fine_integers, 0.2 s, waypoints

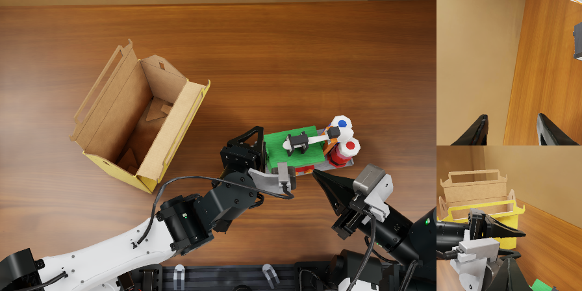R 163 -141 338, 69 70 -17, 72 -70 2, 0. L 260 -59 241, 84 -47 -29, -40 -16 -90, 39. Camera 28 21 917, 31 0 -95, -1 -100 0
16308,-14139,33787,-19156,-8228,-16319,0,26034,-5891,24135,-14441,17028,-15567,3894

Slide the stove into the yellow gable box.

16304,-14134,33788,-19132,-8243,-16325,0,26806,-10149,22381,-17842,19703,-16244,3930
